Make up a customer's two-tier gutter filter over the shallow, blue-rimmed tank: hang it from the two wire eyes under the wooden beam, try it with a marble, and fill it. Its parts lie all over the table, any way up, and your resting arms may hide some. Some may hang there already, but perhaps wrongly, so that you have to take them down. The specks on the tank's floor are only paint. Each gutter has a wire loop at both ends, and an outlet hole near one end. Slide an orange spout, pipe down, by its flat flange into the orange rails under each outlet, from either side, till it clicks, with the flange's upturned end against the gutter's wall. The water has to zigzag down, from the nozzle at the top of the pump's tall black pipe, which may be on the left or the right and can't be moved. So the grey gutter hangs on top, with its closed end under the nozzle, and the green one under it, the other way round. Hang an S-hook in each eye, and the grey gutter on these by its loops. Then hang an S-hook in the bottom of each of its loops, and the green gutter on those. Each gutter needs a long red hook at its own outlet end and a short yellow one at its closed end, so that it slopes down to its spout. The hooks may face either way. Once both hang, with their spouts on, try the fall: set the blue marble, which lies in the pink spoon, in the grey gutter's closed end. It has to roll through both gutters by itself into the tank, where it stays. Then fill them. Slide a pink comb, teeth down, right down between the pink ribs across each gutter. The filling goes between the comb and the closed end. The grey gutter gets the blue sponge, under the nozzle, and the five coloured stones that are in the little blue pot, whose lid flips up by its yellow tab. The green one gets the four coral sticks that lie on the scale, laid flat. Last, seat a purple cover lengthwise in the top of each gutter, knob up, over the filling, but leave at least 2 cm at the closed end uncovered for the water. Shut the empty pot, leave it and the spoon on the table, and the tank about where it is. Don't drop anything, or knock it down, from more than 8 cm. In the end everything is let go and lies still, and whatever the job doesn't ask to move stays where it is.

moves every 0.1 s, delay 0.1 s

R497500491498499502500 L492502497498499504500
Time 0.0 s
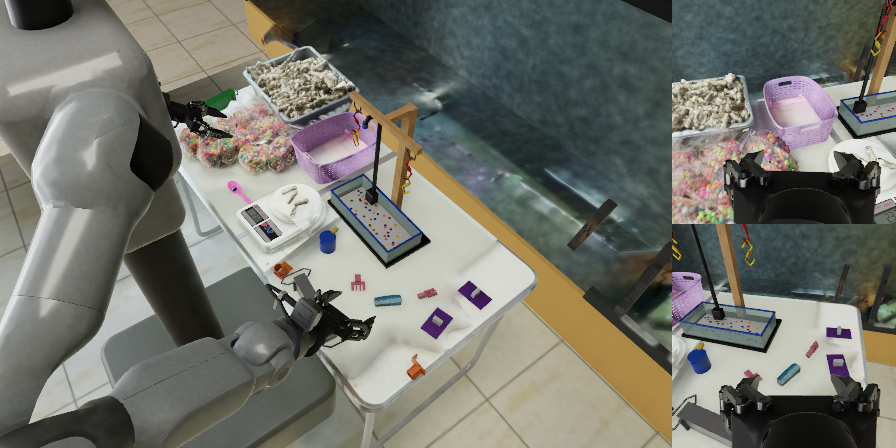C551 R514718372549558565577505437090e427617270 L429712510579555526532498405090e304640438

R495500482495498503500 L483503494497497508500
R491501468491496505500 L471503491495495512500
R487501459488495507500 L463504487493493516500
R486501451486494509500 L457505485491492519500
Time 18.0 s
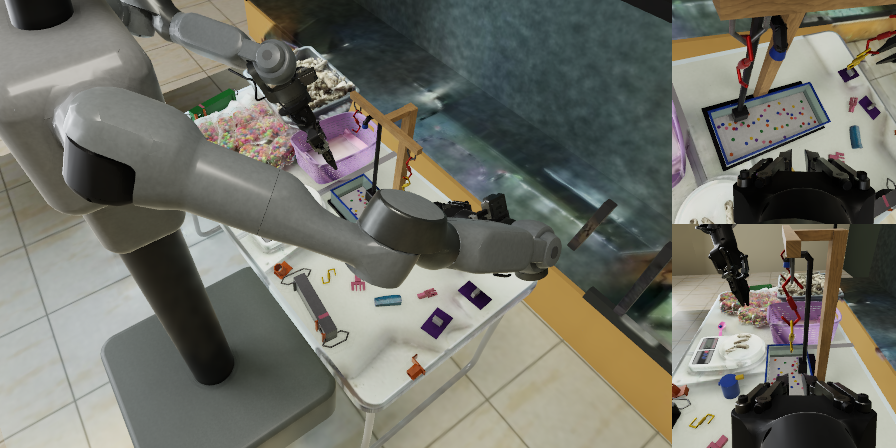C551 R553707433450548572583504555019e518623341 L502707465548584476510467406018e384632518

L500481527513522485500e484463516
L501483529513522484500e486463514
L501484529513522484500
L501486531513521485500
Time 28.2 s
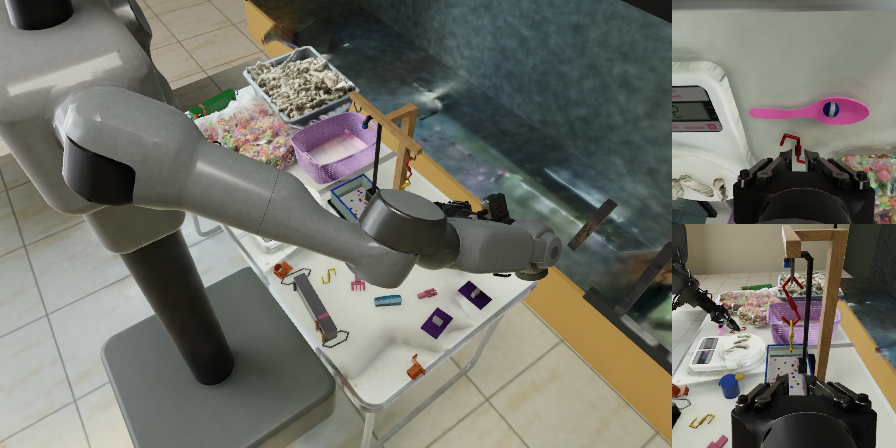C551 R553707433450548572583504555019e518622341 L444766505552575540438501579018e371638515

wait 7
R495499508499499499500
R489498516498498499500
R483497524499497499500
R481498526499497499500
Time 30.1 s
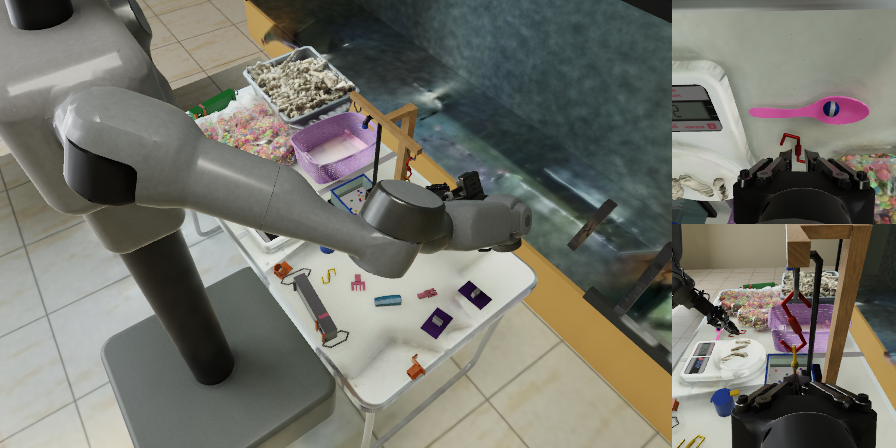C551 R543709447449550570582503557003e519621344 L444766505552575540438501579018e371638515

R499503498
R499503498
R499502499
R499502499
R499502499
R499502499
R499503498
R499502498
R500502499
R500502499
R499502499
R499502499
R499502499
R499502499
R499502499
R499502499
R499502499
R499502499
R499502499
R499502499
R499498499
R500495498
R502493496
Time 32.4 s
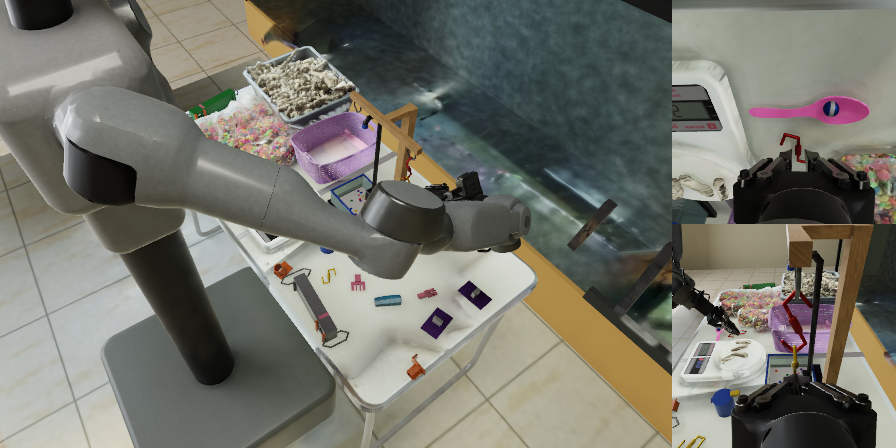C551 R543709447449550570582503557003e519621344 L444766505552575540438501579018e371638515

R505491496
R507490495
R508490495
R510491493
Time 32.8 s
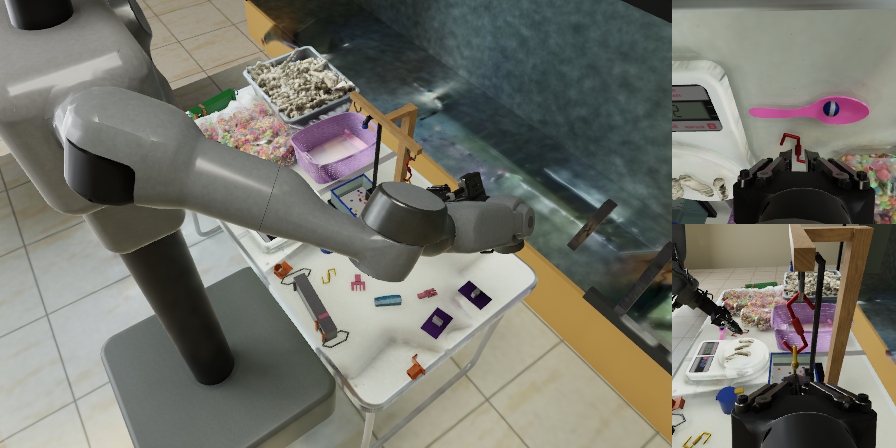C551 R543708444448550569582504558003e519620342 L444766505552575540438501579018e371638515

R512492491
R512493490
R512494491
R508495496
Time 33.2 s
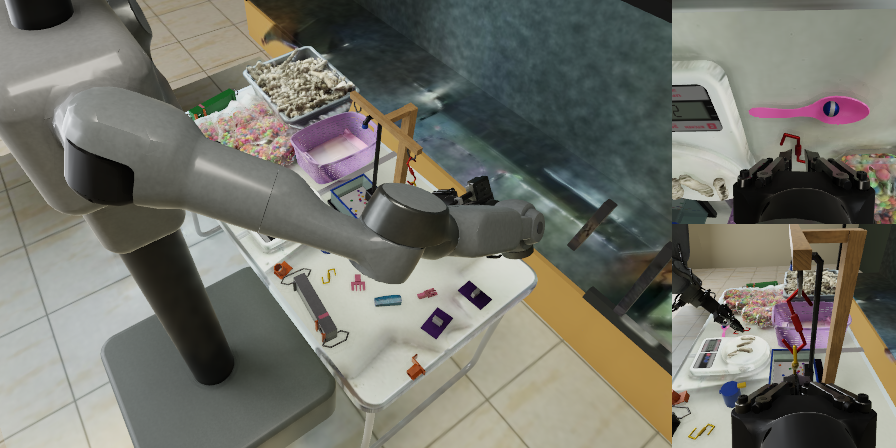C551 R546706440448550569581504558003e519620341 L444766505552575540438501579018e371638515

R505497500
R502497501
R502498501
R501498501
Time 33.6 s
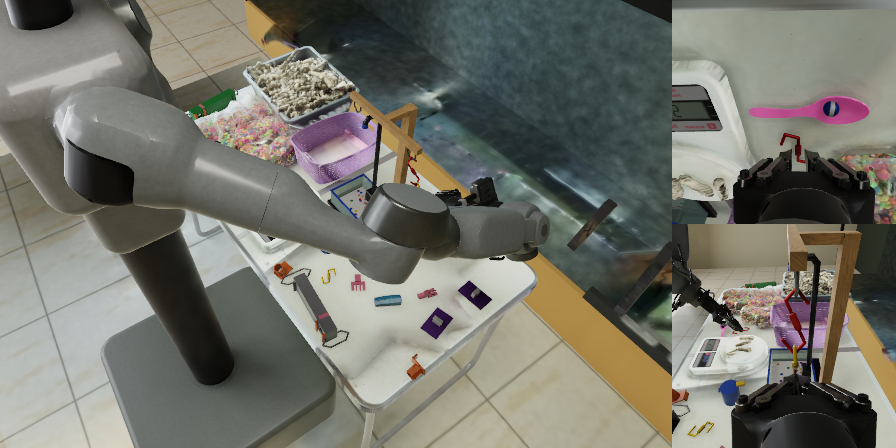C551 R548706439449550570582504557003e519620341 L444766505552575540438501579018e371638515

R501498501
R501498501
R501498501
R501498501
R501498501
R501498501
R501498501
R501498501
R501498501
hold
R500497502
R499495503
R499494503
R499494503
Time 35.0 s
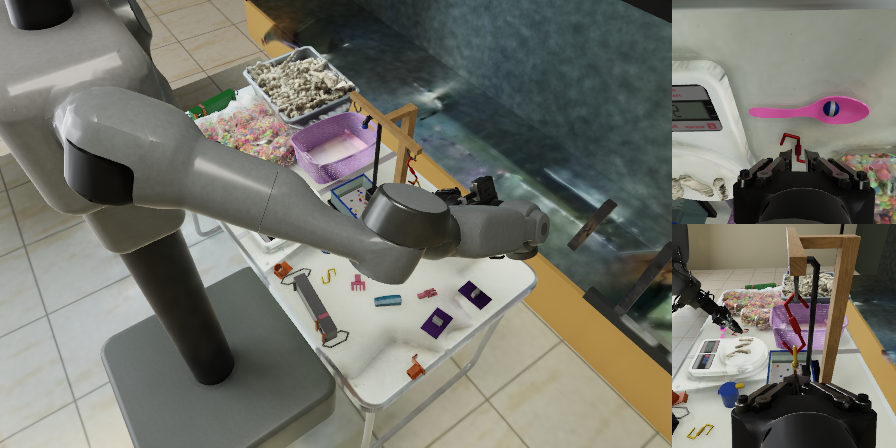C551 R548705440449550570582503557003e519619341 L444766505552575540438501579018e371638515

R499494503
R498494503
R499497501
hold
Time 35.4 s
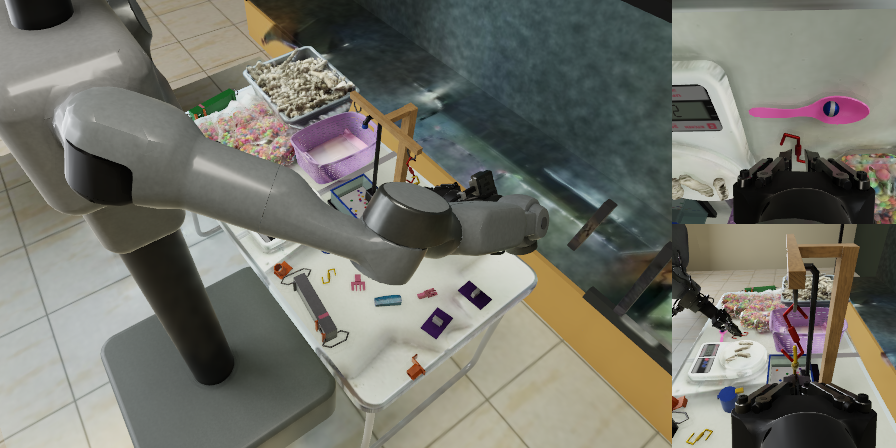C551 R547702441449550570582503557003e519618340 L444766505552575540438501579018e371638515

R503499495
R505498492
R508496489
R509494488
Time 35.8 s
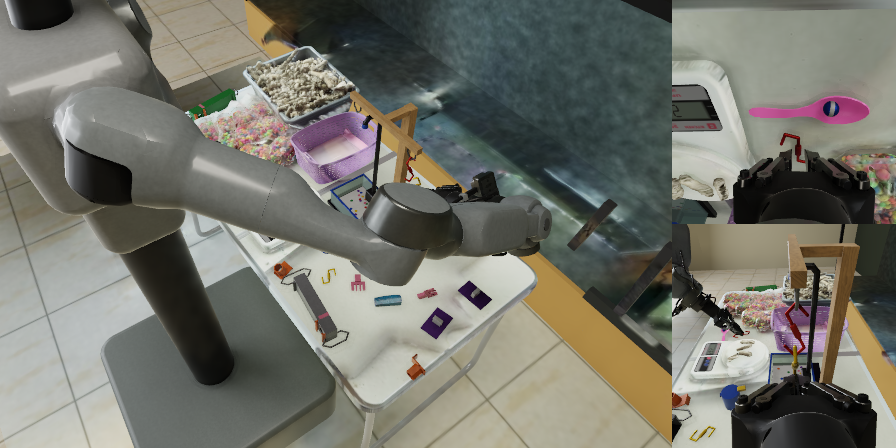C551 R548702439449550570582504558003e519618339 L444766505552575540438501579018e371638515

R509494490
R508495492
R504497496
R503498498e502496503
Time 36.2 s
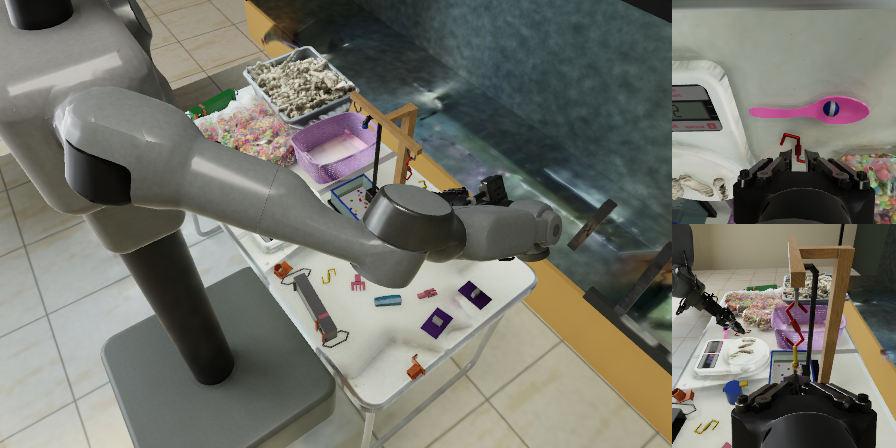C551 R550700435449550570582504557003e519617338 L444766505552575540438501579018e371638515

Re502496503
hold
hold
hold
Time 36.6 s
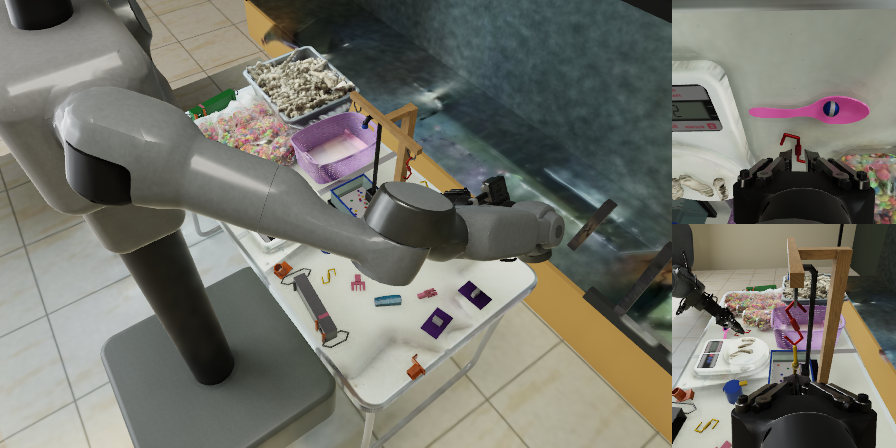C551 R551700435449550570582504557003e520616338 L444766505552575540438501579018e371638516

hold
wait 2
R490503502500504501497 L495493496
R481506504500508502497 L490486492
R461512502499514503497 L488478488498499500500
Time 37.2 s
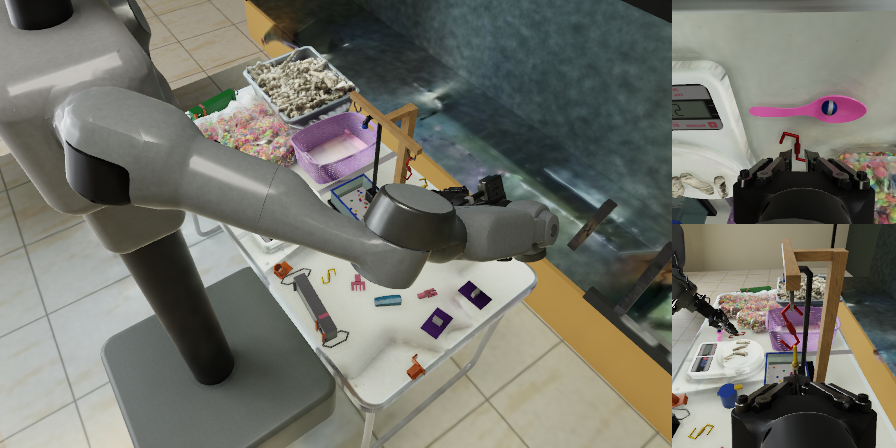C551 R550700437452549573584503554003e519615334 L443764505552575541438500578018e369636516

R452515502499520504497 L489474486495497500500e473487503
R440513505499523506497 L502469487487491500500e471482505
R441510512500526506497 L512467488479484501500
R443502522501527507497 L526462490476482499500
